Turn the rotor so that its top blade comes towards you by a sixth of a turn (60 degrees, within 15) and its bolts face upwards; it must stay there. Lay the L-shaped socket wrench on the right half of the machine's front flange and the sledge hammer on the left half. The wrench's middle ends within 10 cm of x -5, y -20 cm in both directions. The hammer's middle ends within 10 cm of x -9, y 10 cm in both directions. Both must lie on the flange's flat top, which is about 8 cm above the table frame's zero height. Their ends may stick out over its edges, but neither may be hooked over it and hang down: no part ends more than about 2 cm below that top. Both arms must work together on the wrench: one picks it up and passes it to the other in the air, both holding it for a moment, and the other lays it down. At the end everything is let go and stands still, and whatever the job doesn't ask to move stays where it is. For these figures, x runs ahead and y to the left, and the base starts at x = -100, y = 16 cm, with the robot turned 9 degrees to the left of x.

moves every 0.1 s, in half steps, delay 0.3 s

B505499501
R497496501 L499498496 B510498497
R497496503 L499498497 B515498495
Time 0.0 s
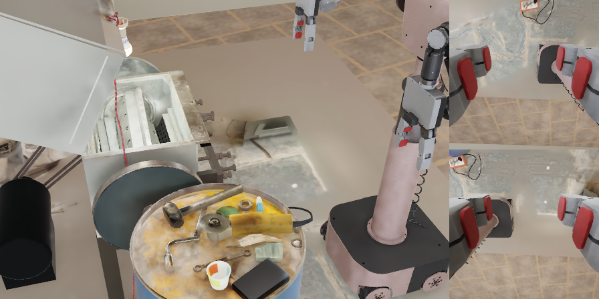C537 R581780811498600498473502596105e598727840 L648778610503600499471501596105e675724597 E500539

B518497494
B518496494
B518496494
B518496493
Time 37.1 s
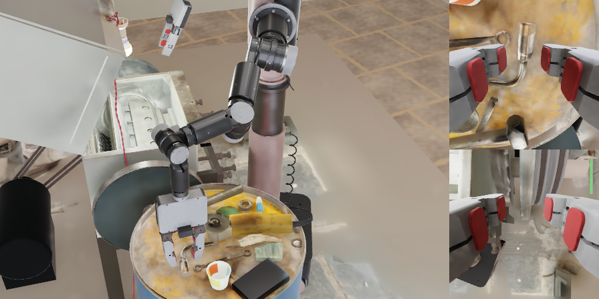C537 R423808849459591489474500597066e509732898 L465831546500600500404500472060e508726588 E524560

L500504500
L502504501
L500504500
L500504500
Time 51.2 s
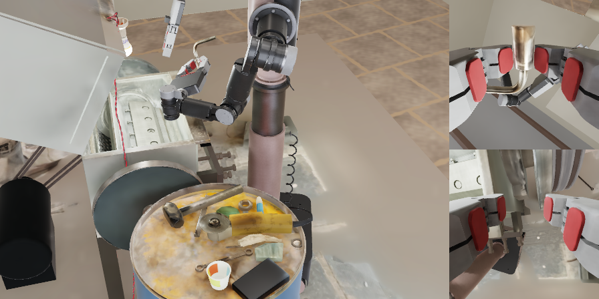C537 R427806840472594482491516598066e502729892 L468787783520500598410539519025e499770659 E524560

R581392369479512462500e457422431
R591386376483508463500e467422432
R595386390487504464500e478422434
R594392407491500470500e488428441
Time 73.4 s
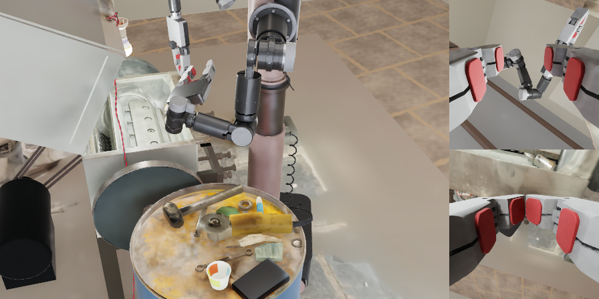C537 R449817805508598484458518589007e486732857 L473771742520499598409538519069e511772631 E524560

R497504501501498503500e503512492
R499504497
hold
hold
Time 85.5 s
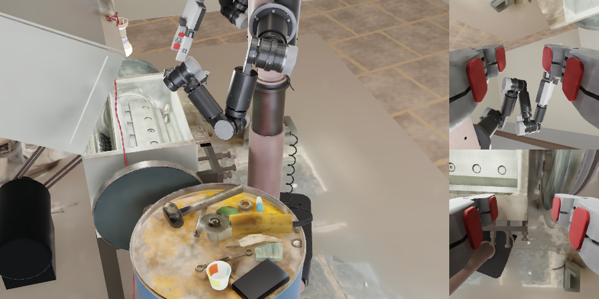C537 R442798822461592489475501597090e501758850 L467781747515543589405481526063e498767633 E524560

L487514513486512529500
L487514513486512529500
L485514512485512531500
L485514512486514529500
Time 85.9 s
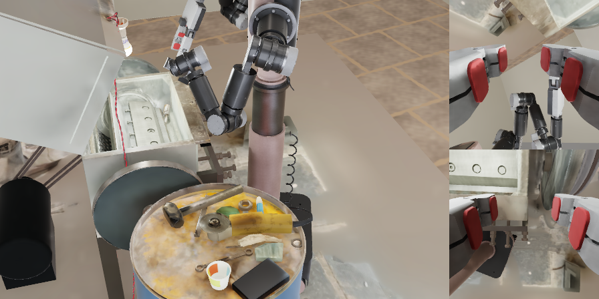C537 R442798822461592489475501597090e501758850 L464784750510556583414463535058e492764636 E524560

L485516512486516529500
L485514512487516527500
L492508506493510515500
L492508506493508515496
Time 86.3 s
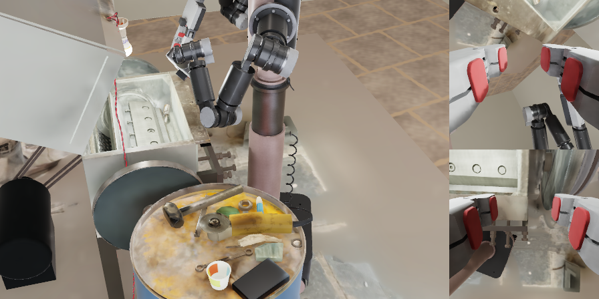C537 R442798822461592489475501597090e501758850 L461787752504566575428449548059e486761640 E524560

L487512508489512520500
L489508507492512516500
L490508505493510515500
L490510505491510516500
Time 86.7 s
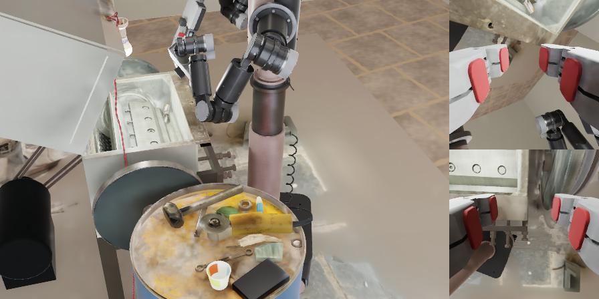C537 R442798822461592489475501597090e501758850 L458790754500571570441443558053e482758644 E524560

L491508508493508515500
L494506506494508513500
L494506504494508511500e501502528
L492506504494506511500e506508532
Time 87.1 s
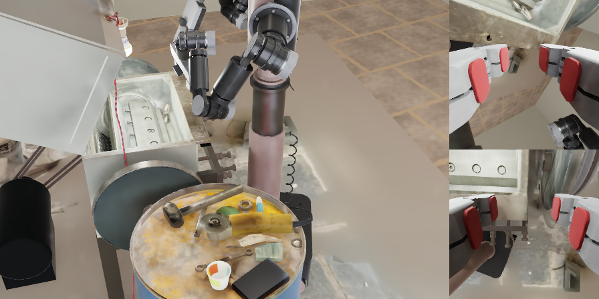C537 R442798822461592489475501597090e501758850 L456792755496575566453441565053e479755647 E524560

L494504506495506509500
L496504505495506509500
L495504503496504507500
L497504503497506508500e511510525
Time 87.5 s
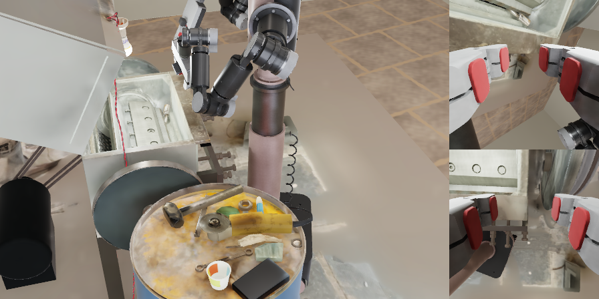C537 R442798822461592489475501597090e501758850 L454794756493578562462440570053e479755652 E524560

L497502503498504506500e516516528
L499502504497502501500
L497502503497504503500
L497504503498504506500
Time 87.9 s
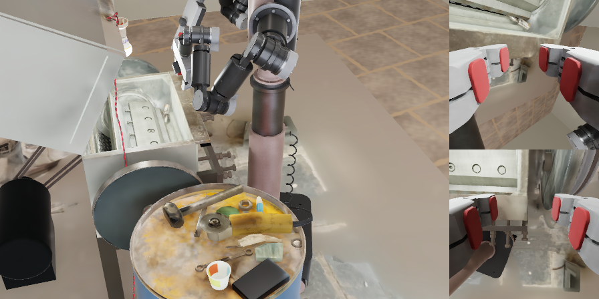C537 R442798822461592489475501597090e501758850 L453794757490579560468440574053e479755655 E524560

L497504503498502506500e516512522
L497502501498502506500e516514528
L501502504499502504500
L499502502497504503500
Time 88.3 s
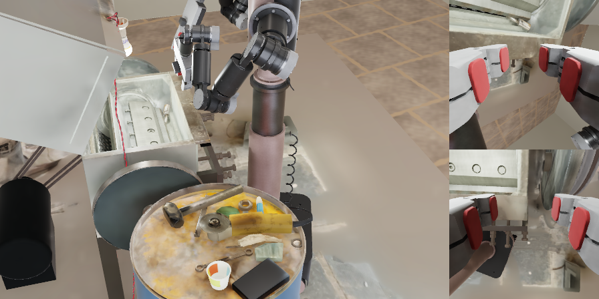C537 R442798822461592489475501597090e501758850 L452795757489580559472441576053e479756657 E524560

L497502501497504503500
L495502503498502506500e514510521
L497504501498504506500e518512527
L501502504499504504500
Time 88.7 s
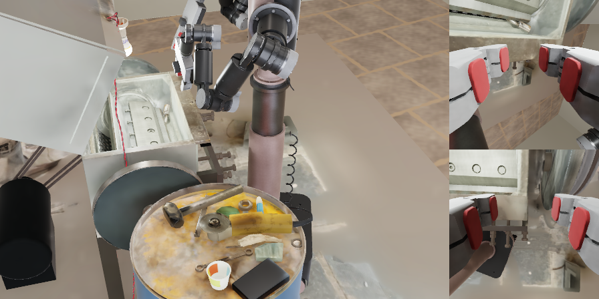C537 R442798822461592489475501597090e501758850 L452796758488581557475442577053e481757661 E524560

L497502503
hold
Le506502513
Le506502513
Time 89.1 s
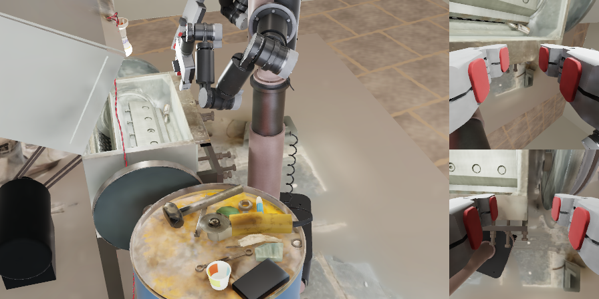C537 R442798822461592489475501597090e501758850 L451796758486581557479442579053e483758664 E524560

hold
hold
hold
B504497500
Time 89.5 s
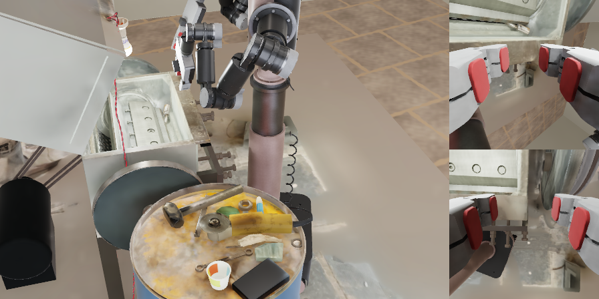C537 R442798822461592489475501597090e501758850 L451796758486581557480442579053e484759665 E524560

B507494500
B511490500
B513488500
B514487500
B514487500
B514488500
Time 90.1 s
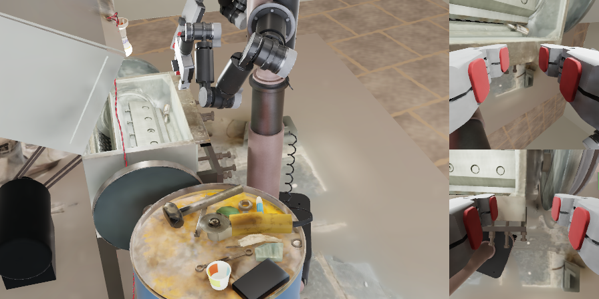C537 R441798824461592489475501597090e500758851 L450796760486581557480442579053e483759667 E524560

B514488500
B514488500
B514488500
B514487500
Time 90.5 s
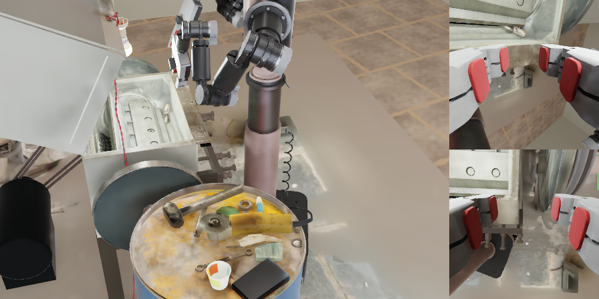C537 R437798827461592489475501597090e497758855 L446796764486581557480442579053e479759670 E524560

B513487500
B513487500
B513488500
B514488500
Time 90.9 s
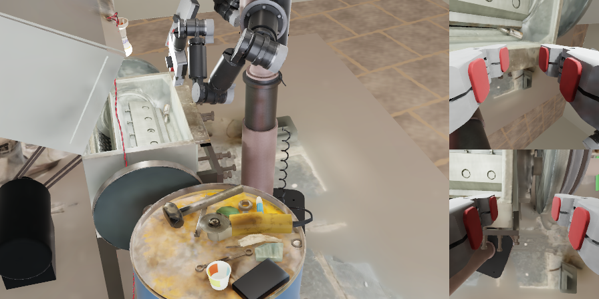C537 R434798831461592489475501597090e493758859 L443796767486581557480442579053e476759674 E524560

B514488500
B514488500
B514488500
B514488500
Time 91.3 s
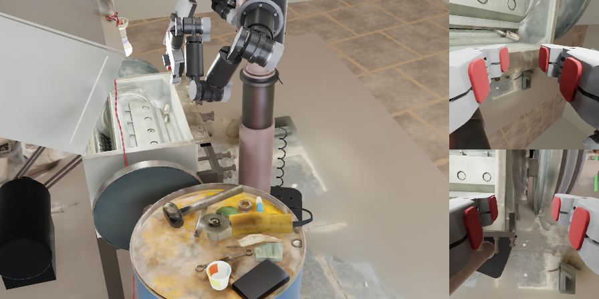C537 R431798835461592489475501597090e490758862 L440796771486581557480442579053e473759678 E524560

B514487500
B514487500
B514487500
B514488500
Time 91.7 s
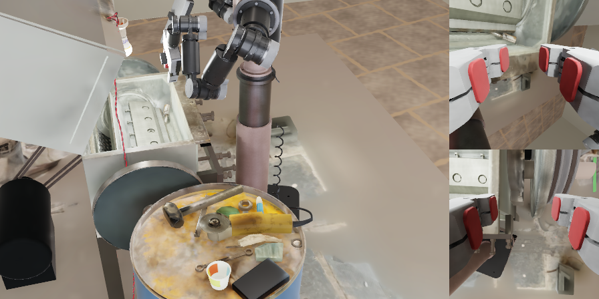C537 R428798838461592489475501597090e487758866 L437796774486581557480442579053e470759681 E524560

B514488500
B513488500
B513488500
B513487500
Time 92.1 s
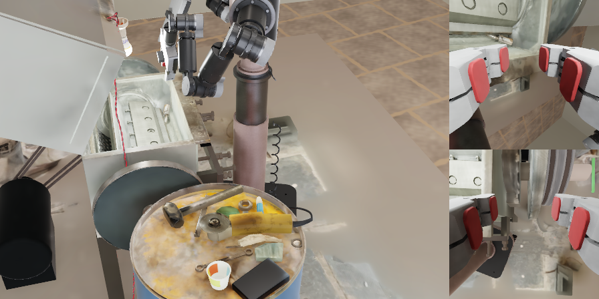C537 R424798842461592489475501597090e484758870 L433796778486581557480442579053e467759685 E524560

B510491500
B507494500
hold
hold
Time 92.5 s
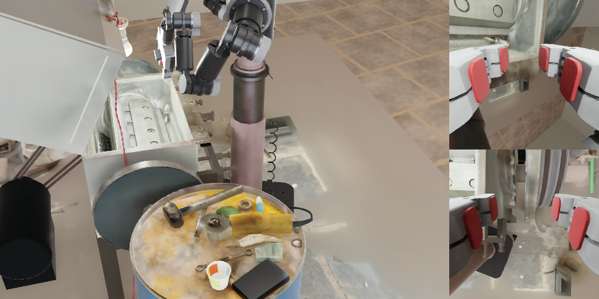C537 R421798845461592489475501597090e481758873 L430796782486581557480442579053e464759688 E524560

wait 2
L501510503497500501500
L501518504
L501524503496500499500
L499526504494500498500e516508520
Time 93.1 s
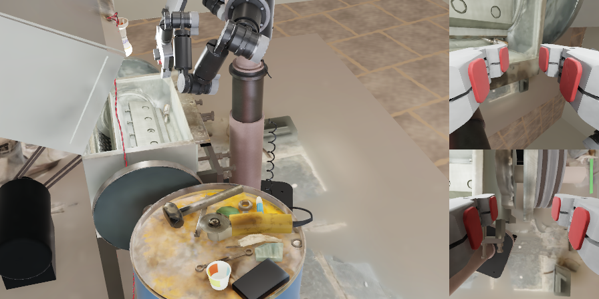C537 R420798846461592489475501597090e480758874 L429797783486581556480442579053e463759690 E524560

L499528504e520510523
L502526507496500499500
L501520503
L501518504498500499509
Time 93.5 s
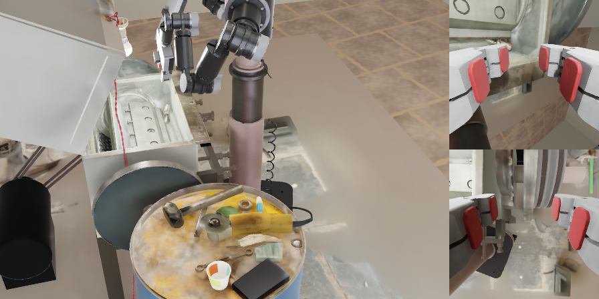C537 R420798846461592489475501597090e480758874 L429801783486583554480444581053e464760692 E524560

L501526504498500499509
L500528506496500499500
L501528504e514506515
L499522504e516508516
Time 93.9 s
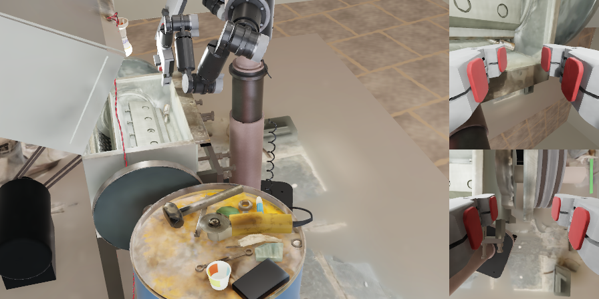C537 R420798846461592489475501597090e480758874 L429806784487584552479446582060e466761693 E524560

L501522504498500499500
L501526504496500499500
L501526504
L500526506
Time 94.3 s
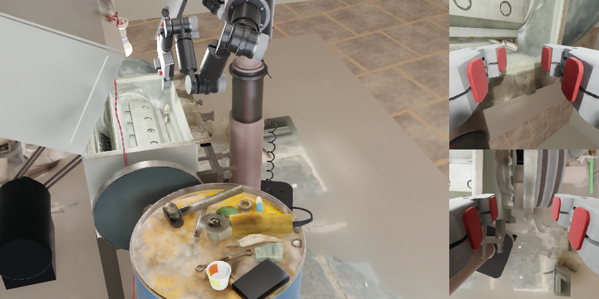C537 R420798846461592489475501597090e480758874 L429813785487586550479448583061e469763695 E524560

L499518504
L499516502
L499522504498500499500e513506511
L501528504e517506512
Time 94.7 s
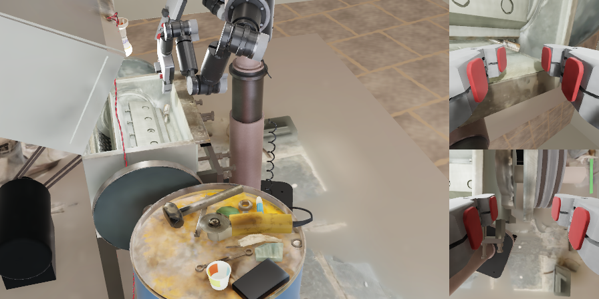C537 R420798846461592489475501597090e480758874 L429818787488586549479449583061e470763695 E524560

L502522507
L501524504
L499526504
L499526504
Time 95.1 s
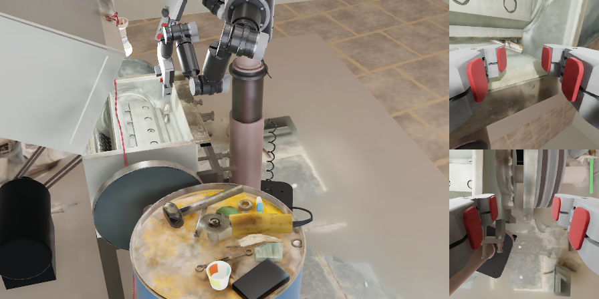C537 R420798846461592489475501597090e480758874 L429823787488587548479450584061e473765696 E524560

L501522504
L501522504
L499526504
L499526504e515506507
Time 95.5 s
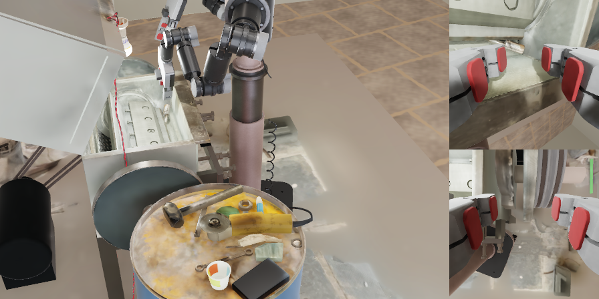C537 R420798846461592489475501597090e480758874 L429828789488587549479450584061e474766695 E524560

L499522504e516506509
L503518505
L501518503
L499516504
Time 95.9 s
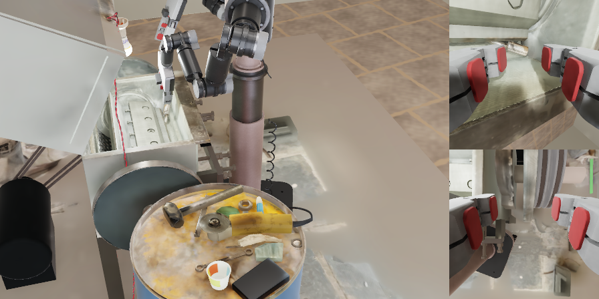C537 R420798846461592489475501597090e480758874 L428833789488587548479450584061e476767696 E524560

L499514504
L499514502
L499512502
L499510502
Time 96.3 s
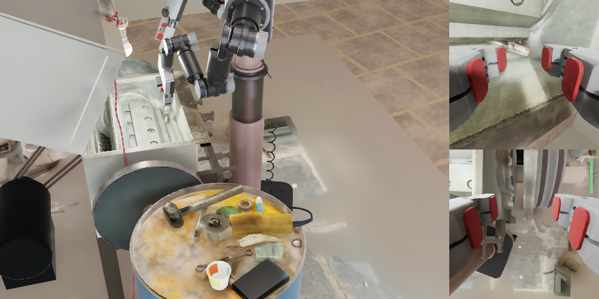C537 R420798846461592489475501597090e480758874 L428837790488587548479450584061e477767696 E524560

L499508502
L500508500
L499508502
L499508502
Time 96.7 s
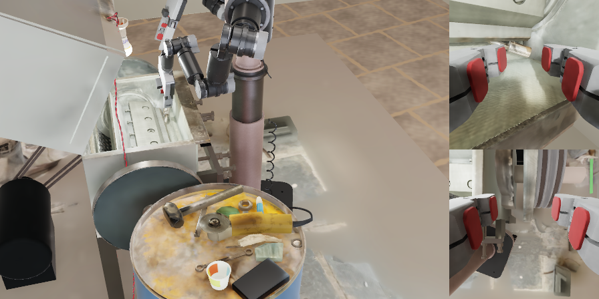C537 R420798846461592489475501597090e480758874 L428840791488587548479450584061e477768696 E524560

L500506500
L502506501
L499506502
L499504502
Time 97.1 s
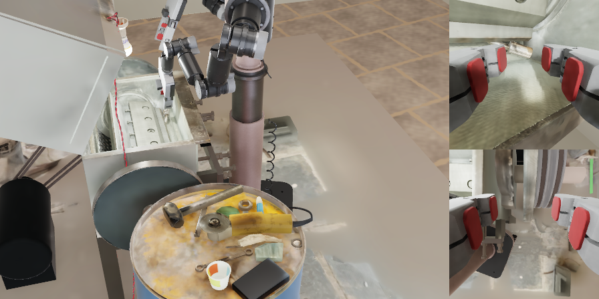C537 R420798846461592489475501597090e480758874 L428841791488587548478450584061e478768696 E524560

L500504500
L500504500
L499504502
L499504502
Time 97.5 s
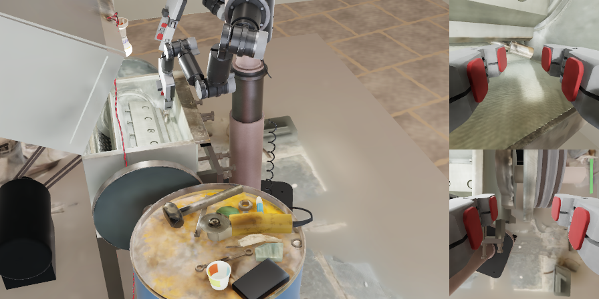C537 R420798846461592489475501597090e480758874 L428843792488587548478450584061e478768696 E524560

L500504500
L500504500
L500504500
L500504500
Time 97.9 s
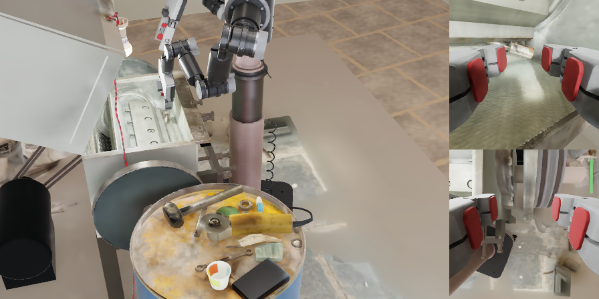C537 R420798846461592489475501597090e480758874 L428843792488587548478450584061e478768696 E524560

L499504502
hold
hold
hold
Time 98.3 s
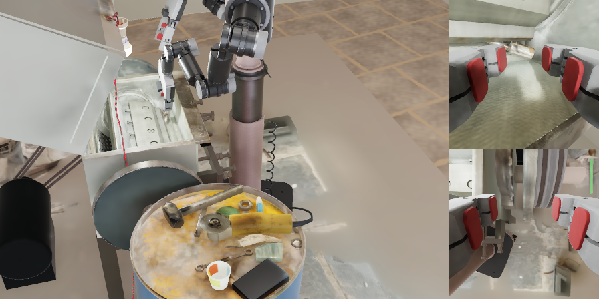C537 R420798846461592489475501597090e480758874 L428844792488587548478450584061e478768696 E524560

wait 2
L499502502500500500460
L499502504500500500460
L501502504503500499478
L501502504503500499481
hold
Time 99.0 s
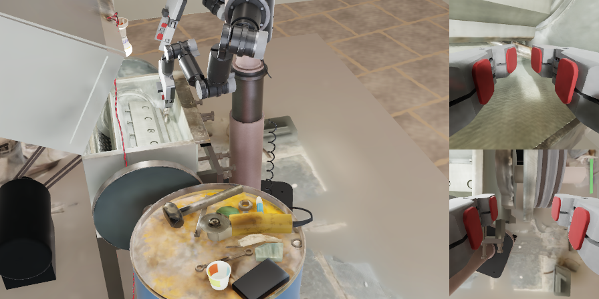C537 R420798846461592489475501597090e480758874 L428845792488587548478450584024e478768696 E524560

L501502504
L500502506502500501500
L499502504
L499502504503500499500
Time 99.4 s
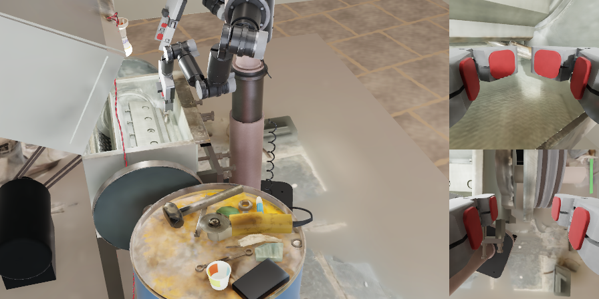C537 R420798846461592489475501597090e480758874 L428845793488586549478450584000e478768696 E524560

L501502504
L501504503
L501502504503500499500
L501502504
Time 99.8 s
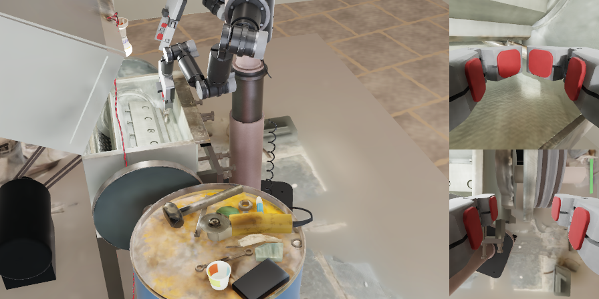C537 R420798846461592489475501597090e480758874 L428845794488585551478448583000e478768696 E524560

L499502504
L499502504503498499500
L499502504
L501502504
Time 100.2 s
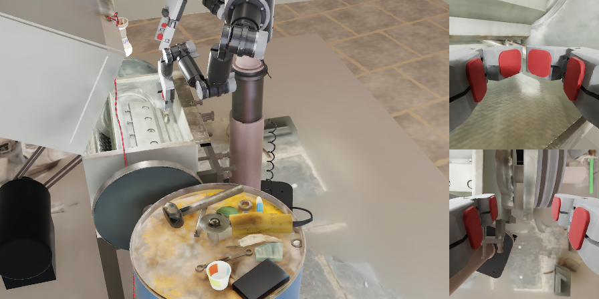C537 R420798846461592489475501597090e480758874 L428846795489585552478447582000e478768696 E524560

L501502504
L499502504503500499500
L500502506
L501502504
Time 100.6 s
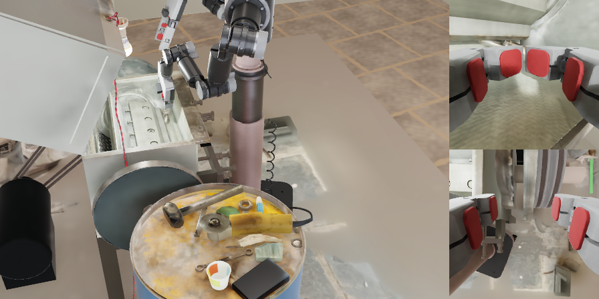C537 R420798846461592489475501597090e480758874 L428846796489584552477446581000e479768696 E524560

L499502504
L499502504503500499500
L501502504
L501502504
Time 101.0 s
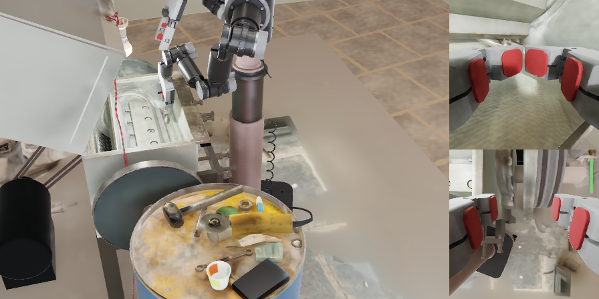C537 R420798846461592489475501597090e480758874 L428847796489584553477446581000e479768696 E524560

L499502504502500501500
L499502504
L501502504
L501504504503500499500
